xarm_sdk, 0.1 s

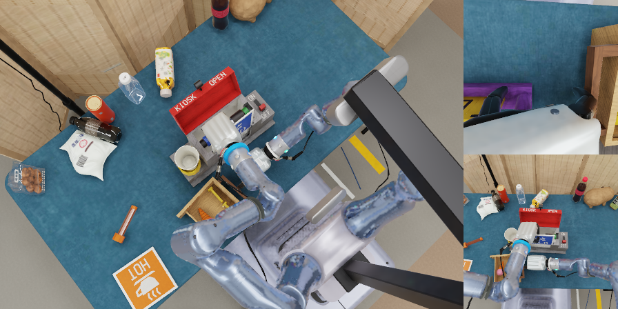R 308 11 37, 0 7 -100, -3 100 7, 95, tips 0 47 131, 0 158 137, -11 89 83, -29 88 79, -49 93 78. L 432 -17 252, 3 -52 -85, 100 -2 4, 3, tips 7 80 130, 10 109 135, 16 85 84, 33 86 78, 51 92 73. Camera 204 194 1292, 16 -15 -98, -66 -75 1
right.set_servo_cartesian([308.5, 10.8, 36.7, 176.2, -0.1, -178.2])
right.set_gripper_position(780)
right.move_thumb(0.4, 47.0, 130.8)
right.move_index(0.4, 158.0, 136.9)
right.move_middle(-11.3, 89.3, 82.7)
right.move_ring(-29.5, 88.4, 79.5)
right.move_little(-48.8, 93.4, 78.2)
left.set_servo_cartesian([432.0, -17.3, 252.0, 177.1, 31.4, 87.6])
left.set_gripper_position(26)
left.move_thumb(7.3, 79.7, 130.0)
left.move_index(9.8, 109.1, 135.1)
left.move_middle(15.6, 85.2, 84.1)
left.move_ring(32.9, 86.3, 77.6)
left.move_little(51.3, 92.5, 73.4)

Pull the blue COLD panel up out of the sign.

right.set_servo_cartesian([308.5, 10.9, 36.8, 176.2, -0.1, -178.2])
right.set_gripper_position(824)
right.move_thumb(0.4, 47.8, 130.9)
right.move_index(0.4, 157.2, 137.1)
right.move_ring(-29.5, 88.4, 79.6)
left.set_servo_cartesian([431.2, -19.2, 268.8, 177.2, 31.7, 87.3])
left.set_gripper_position(0)
left.move_thumb(7.3, 79.1, 130.2)
left.move_index(9.8, 109.5, 135.4)
left.move_ring(33.0, 86.2, 77.7)
left.move_little(51.2, 92.5, 73.3)
